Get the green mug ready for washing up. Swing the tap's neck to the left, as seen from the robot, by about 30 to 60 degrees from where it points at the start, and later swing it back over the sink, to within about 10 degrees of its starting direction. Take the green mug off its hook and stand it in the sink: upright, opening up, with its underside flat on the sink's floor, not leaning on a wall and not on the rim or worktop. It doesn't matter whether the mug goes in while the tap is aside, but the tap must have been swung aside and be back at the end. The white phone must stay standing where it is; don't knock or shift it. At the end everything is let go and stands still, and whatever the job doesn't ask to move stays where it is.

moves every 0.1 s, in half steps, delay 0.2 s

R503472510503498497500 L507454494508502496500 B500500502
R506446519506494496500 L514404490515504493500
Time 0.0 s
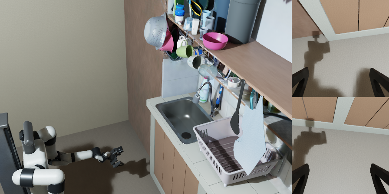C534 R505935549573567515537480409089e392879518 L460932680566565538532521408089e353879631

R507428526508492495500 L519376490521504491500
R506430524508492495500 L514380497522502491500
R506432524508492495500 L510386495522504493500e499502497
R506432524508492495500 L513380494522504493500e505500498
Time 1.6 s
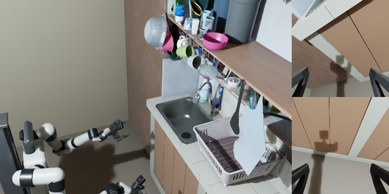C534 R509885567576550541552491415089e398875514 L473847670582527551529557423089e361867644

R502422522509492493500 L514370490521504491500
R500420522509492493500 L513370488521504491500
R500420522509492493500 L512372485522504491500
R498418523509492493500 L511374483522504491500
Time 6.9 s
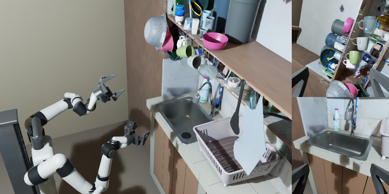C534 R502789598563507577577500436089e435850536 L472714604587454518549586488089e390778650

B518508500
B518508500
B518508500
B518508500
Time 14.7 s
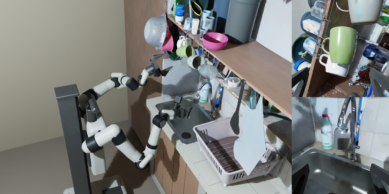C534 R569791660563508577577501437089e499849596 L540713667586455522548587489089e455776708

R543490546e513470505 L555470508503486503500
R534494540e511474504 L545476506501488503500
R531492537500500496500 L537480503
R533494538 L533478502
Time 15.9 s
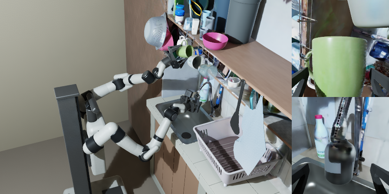C534 R586793679564508576577501436089e503840602 L561704674585458533545589496089e461771691

R504490518 L505488498
R504490518 L504488500
R503490516 L503488499
R500490511 L499490497
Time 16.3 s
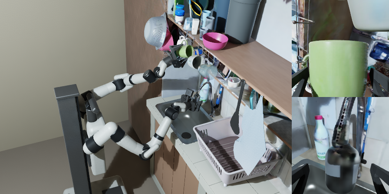C534 R587793682564508576577501436089e504839604 L563703675585459533545589496089e462771690

R497490507 L496492494
R496490505 L496492494
R499492504 L495492496
R499492504 L496496499
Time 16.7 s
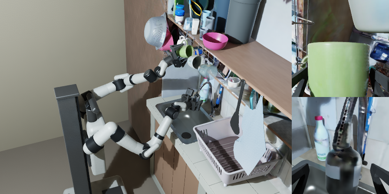C534 R588793683564508576577501436089e504838605 L564703675585458533545589496089e462771689

R497492503
R497494503
R497494501
R499496502
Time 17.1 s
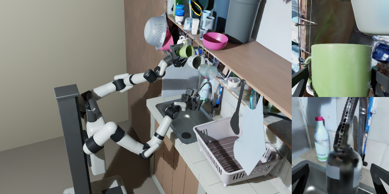C534 R587793683564507577577500436089e504838605 L563702674584458533546589496089e462770689

hold
hold
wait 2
R486500525500504500500 L500500500500500500460
R473500550498506499500 L500500500500500500460
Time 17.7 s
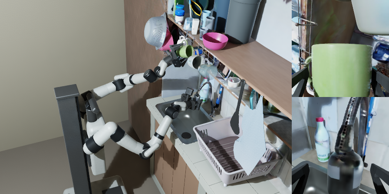C534 R587792683564507577577500436089e504838605 L563702674584458533546589496089e462770689

R470502570499508502500 L500500500500500500460
R477500568499510502500 L500500500500500500460
R489498570502512501500 L500500500500500500460
R496500573502510501500 L501500498500500500460
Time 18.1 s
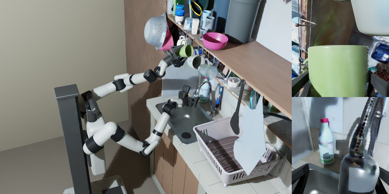C534 R584792692567507574574499432089e503837612 L563702674584458533546589496071e462770689

R503500565502510501500
R506496553500508500500e483482564
R507494545500508500500e480486559
R501498530
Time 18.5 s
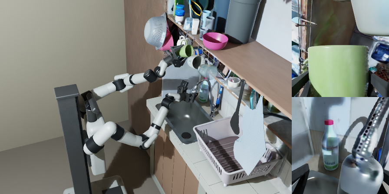C534 R584793705573507568568498427089e501834622 L563702674584458533546589496071e462770689

R505500521
R509498516502504501500
R509498516e486492533
R508496514502504501500e486494533
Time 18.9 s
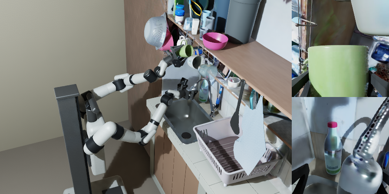C534 R584793712574507566567498425089e499832630 L563702674584458533546589496071e462770689

R508502514
R508510514500502504500
R508506512500504504500
R507496509
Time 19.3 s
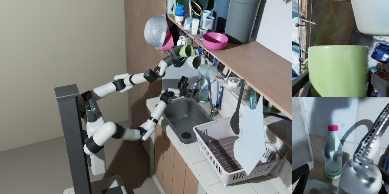C534 R586792715576507565565498424089e497830634 L563702674584458533546589496071e462770689

R504496506
R503496499e493502512
R503496497e494504511
R503502499
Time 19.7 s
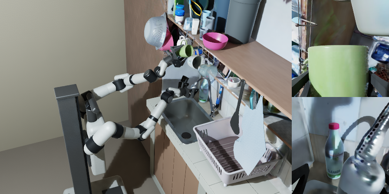C534 R586792717577508564564498423089e496829636 L563702674584458533546589496071e462770689

R503506497
R503506497
R503506497
R503506497
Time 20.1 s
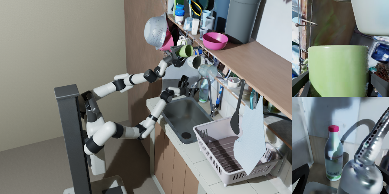C534 R586791717577507563564498423089e496828637 L563702674584458533546589496071e462770689

R501504498
hold
hold
hold
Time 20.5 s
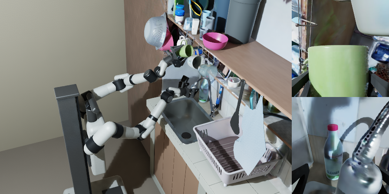C534 R587792716577508563563499423089e495829637 L563702674584458533546589496071e462770689

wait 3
R485498482 L500488500
R472496466 L501476498
R463498461 L499472497
R467508458 L498474493
